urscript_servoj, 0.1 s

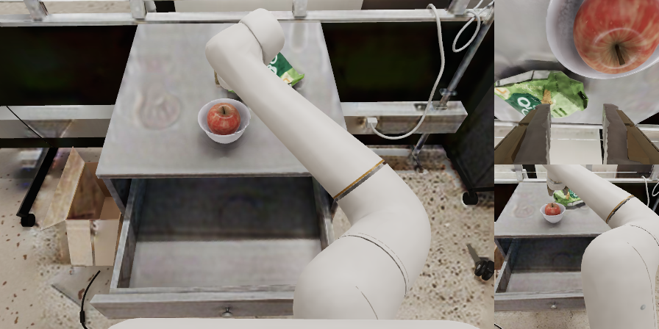R joints 23 32 26 40 -33 73 -150, 816 66 585, 57 8 -82, -15 99 0, 56. Camera 153 33 1149, 60 1 -80, 1 -100 0
servoj([0.3946, 0.5606, 0.4454, 0.7024, -0.5822, 1.2768, -2.6158])
rq_move(170)

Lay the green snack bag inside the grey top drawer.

servoj([0.3878, 0.5948, 0.4283, 0.6640, -0.5821, 1.2571, -2.6345])
rq_move(171)
